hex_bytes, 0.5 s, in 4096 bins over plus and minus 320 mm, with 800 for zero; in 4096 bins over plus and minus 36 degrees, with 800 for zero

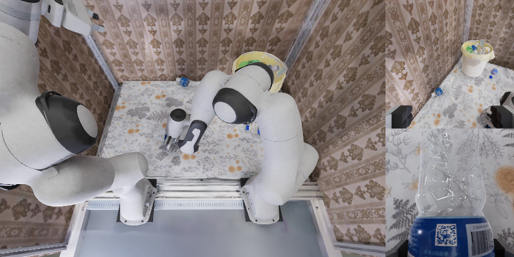R -151 921 462, -25 97 8, 32 0 95, 62. L -351 352 646, 66 66 34, 47 -1 -89, 77. Camera 952, -2 87 49, 100 3 0

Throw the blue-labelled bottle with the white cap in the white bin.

7BF8B35E77D77166F845080080080080080080000D
